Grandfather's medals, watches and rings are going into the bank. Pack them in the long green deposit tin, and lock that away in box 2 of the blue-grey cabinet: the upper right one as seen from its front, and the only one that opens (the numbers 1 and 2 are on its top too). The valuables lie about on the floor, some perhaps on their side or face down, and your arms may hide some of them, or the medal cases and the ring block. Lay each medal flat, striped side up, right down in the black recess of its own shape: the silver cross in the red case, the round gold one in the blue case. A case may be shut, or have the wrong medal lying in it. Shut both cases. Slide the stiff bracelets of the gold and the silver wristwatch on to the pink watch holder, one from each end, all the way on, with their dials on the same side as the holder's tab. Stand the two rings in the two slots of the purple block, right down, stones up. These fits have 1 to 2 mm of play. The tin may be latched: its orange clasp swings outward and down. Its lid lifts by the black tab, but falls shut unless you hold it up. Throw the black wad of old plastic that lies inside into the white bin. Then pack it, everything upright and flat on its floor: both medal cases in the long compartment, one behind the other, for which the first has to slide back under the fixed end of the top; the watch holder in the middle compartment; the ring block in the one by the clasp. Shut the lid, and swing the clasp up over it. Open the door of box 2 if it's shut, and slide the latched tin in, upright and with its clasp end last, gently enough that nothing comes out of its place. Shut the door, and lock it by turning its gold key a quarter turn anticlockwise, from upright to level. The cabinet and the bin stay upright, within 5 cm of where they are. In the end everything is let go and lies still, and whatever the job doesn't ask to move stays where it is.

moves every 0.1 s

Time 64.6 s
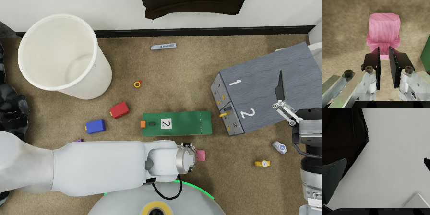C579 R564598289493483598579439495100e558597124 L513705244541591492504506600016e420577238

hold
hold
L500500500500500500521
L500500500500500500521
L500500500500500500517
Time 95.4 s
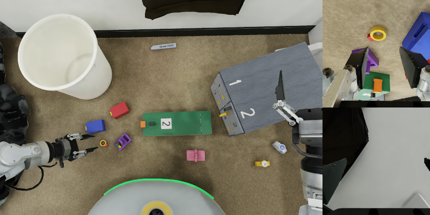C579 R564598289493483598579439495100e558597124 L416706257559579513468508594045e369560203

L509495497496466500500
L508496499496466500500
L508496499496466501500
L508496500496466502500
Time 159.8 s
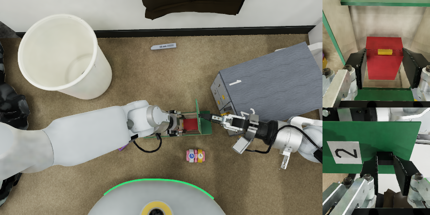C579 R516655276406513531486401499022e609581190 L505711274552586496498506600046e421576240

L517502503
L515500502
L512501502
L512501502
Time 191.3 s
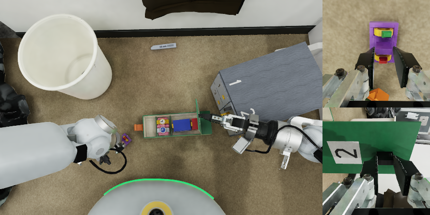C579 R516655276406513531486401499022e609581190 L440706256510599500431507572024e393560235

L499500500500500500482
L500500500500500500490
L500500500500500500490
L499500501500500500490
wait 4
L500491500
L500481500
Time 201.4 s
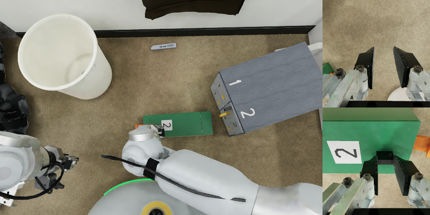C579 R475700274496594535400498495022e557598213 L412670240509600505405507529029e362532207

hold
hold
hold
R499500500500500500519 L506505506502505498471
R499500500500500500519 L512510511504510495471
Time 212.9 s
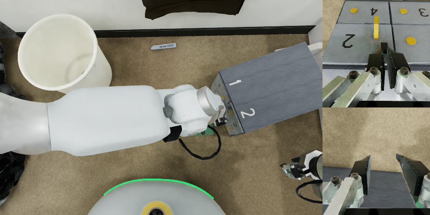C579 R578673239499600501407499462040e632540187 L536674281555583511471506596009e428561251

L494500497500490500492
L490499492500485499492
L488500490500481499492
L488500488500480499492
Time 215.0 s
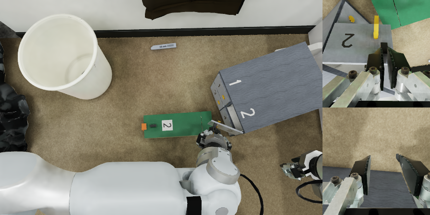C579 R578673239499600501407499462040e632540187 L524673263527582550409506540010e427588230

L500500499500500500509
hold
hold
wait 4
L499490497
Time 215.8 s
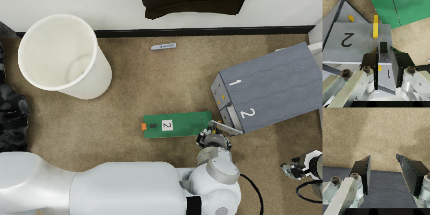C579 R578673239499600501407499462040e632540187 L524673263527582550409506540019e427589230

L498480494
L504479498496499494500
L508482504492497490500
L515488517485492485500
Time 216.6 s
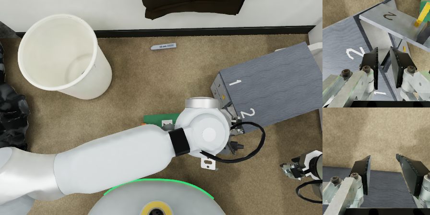C579 R578673239499600501407499462040e632540187 L537668268548584523413547511019e424588230

L505523510495495497500
L495520492497498500500
L488510484
L488503474
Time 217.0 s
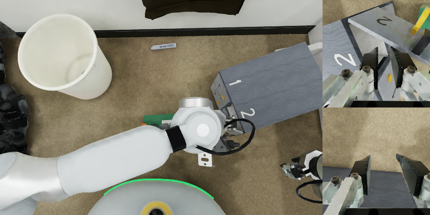C579 R578673239499600501407499462040e632540187 L535673265549585522413548506019e423590227

L489501466
L499501459
L506501459
L517500463
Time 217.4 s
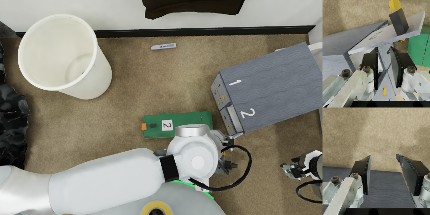C579 R578673239499600501407499462040e632540187 L534674252548585523412548506019e419592222

L524500467
L525499477
L520499485
L510492495
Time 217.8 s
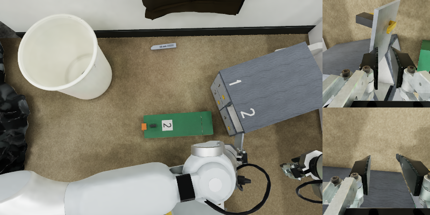C579 R578673239499600501407499462040e632540187 L541673244548585522413548507019e424595220

L504485498
L503480500
L503479503
L501487503
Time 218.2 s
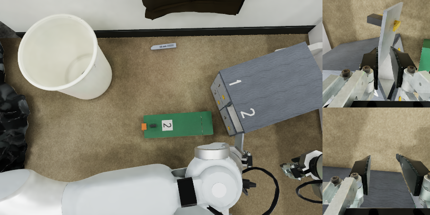C579 R578673239499600501407499462040e632540187 L542667243549585521413548507019e424594221

L501494503e498496506
L500498502e498496505
L500499502
hold
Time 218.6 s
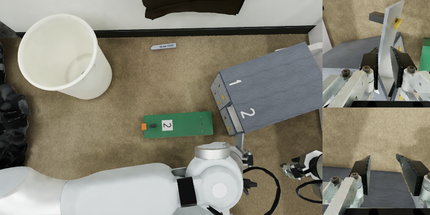C579 R578673239499600501407499462040e632540187 L542666243549585521413548507019e424593222

hold
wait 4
L492503503497497498540
L485506506493493496540
L471512512488486495540
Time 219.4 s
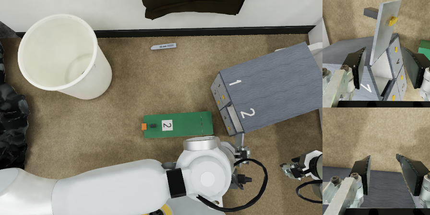C579 R578673239499600501407499462040e632540187 L538667245551584518415552497056e419593220

L463516513484481493540
L453520518481477492538
L450522519479475491524
L449522520480474492510
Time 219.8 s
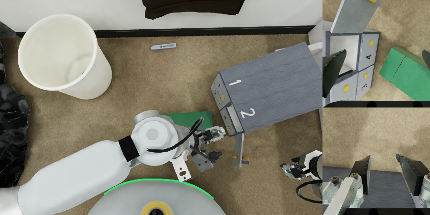C579 R578673239499600501407499462040e632540187 L525672250556582512427555461098e407593213

L450522518480474492500
L452522517480474492500
L451524518480474493500
L453524516480475493500
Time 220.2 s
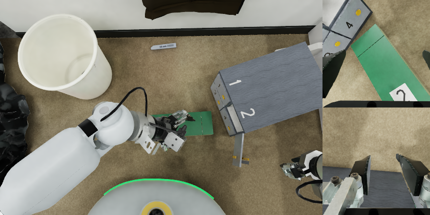C579 R578673239499600501407499462040e632540187 L506680258562578509459542419099e399593203

L454525516479474493500
L458526514480475494500
L462527512481476495500
L472525508483479495500
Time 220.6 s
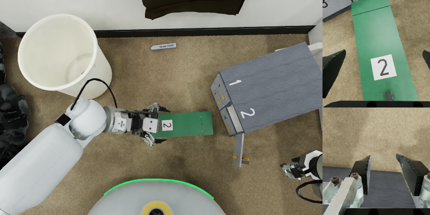C579 R578673239499600501407499462040e632540187 L492688265565575509493518402099e399594199

L481522505486483496500
L489517502490488497500
L494513501494492498500
L498507499497496499500
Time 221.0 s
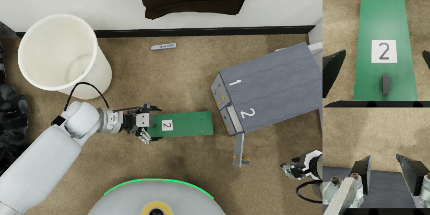C579 R578673239499600501407499462040e632540187 L488693267566574510509506401099e401596198

L501503498
L502501498
L502501498
L502501498
L502500499
hold
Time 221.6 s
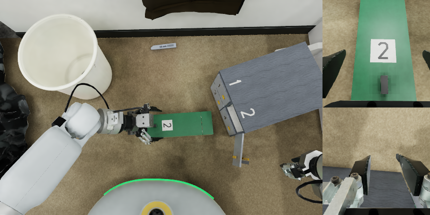C579 R578673239499600501407499462040e632540187 L489693267566574510510505401099e402597198

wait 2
L502510500
L503519500
L504528501
L504532502
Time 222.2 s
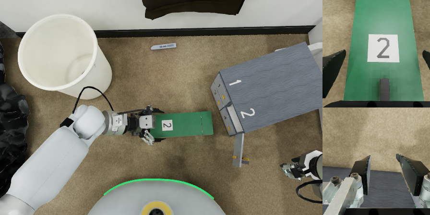C579 R578673239499600501407499462040e632540187 L491701267567574510510505401099e407599200

L503527501
L501521501
L499510503
L499503502
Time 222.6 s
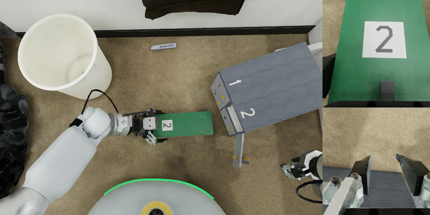C579 R578673239499600501407499462040e632540187 L492708267567574510510504401099e413600203

L498500502
L499500502
L499499502
L499499502
hold
L500500501500500500477
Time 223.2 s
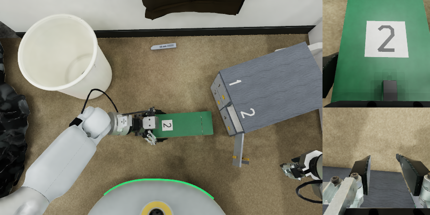C579 R578673239499600501407499462040e632540187 L491708267566574510510505401096e413600203

L500500500500500500477
L500500500500500500483
L500500500500500500488
L500500500500500500488
L500500500500500500488
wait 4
L500495500
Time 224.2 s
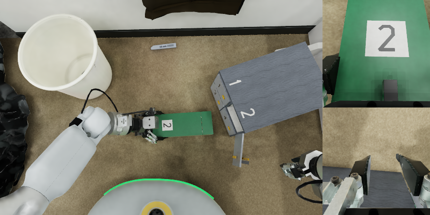C579 R578673239499600501407499462040e632540187 L491708267566574510510505401089e412600203

L500490500
L501480499
L504471499500499499490
L510462494501495498490
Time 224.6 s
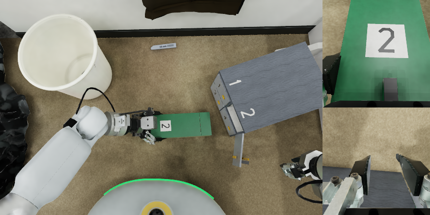C579 R578673239499600501407499462040e632540187 L490701266564576511512504401089e407599198

L516457487501492498490
L521458479501490497490
L525458478501490497490
L526462480500491498490
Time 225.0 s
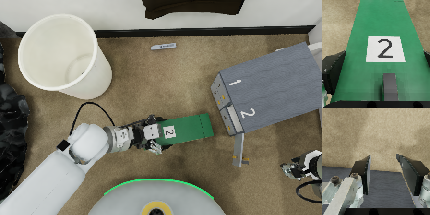C579 R578673239499600501407499462040e632540187 L496688259562576520527504404089e398598183

L526465484501491497490
L523473491502493497490
L519480495501495498490
L511487500501497498490
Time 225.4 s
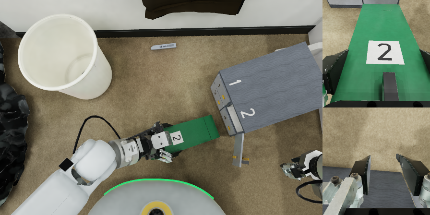C579 R578673239499600501407499462040e632540187 L502681255560576526535504407088e397598175

L507490502
L504494502
L503495503
L504495503
L503495502
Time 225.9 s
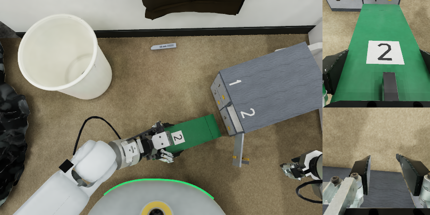C579 R578673239499600501407499462040e632540187 L503679255561575527536505407088e397598175

L503496501
L502498501
hold
hold
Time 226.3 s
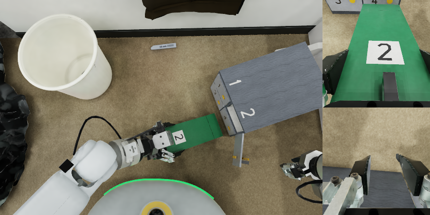C579 R578673239499600501407499462040e632540187 L504679255561574528536505407088e398598175

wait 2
L499506500499500499490
L498511500499500498490
L496515500500499498490
L496515501500499498490
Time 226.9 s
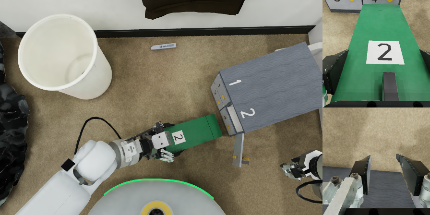C579 R578673239499600501407499462040e632540187 L504682256564572528536504407088e399599174

L496515499500500497490
L495515497501500497490
L492515498501499496490
L492515497501499494490
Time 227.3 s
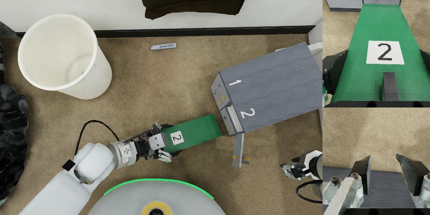C579 R578673239499600501407499462040e632540187 L502687255568567529537503407088e400600174

L491516496502500494490
L491516495502500493490
L491516495502500493490
L490517496502500493490
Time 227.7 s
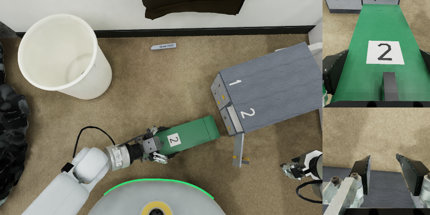C579 R578673239499600501407499462040e632540187 L500691254575558531537503407088e402601174

L491516498502499493490
L491515500502499493490
L492515499502500492490
L492516500502500493490
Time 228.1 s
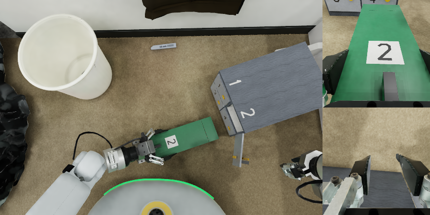C579 R578673239499600501407499462040e632540187 L497696252583546533537501407088e408603177

L492515501502499495490
L493513501501499496490
L495509501500500497490
L496507502500500498490
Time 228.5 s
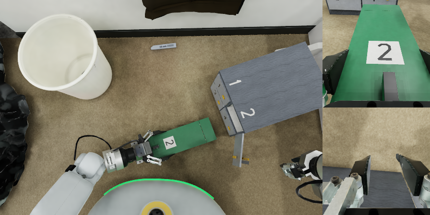C579 R578673239499600501407499462040e632540187 L495700252585540534537500407088e413605182

L497503503
L498502502
hold
hold
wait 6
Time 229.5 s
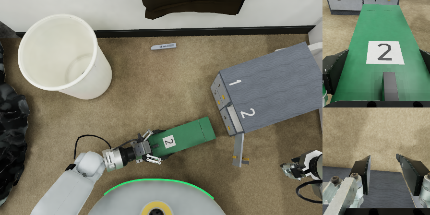C579 R578673239499600501407499462040e632540187 L495701253585539534537500407088e415605183

L500500500500500500514
L500500500500500500512
L500501499500500500509
L500502497
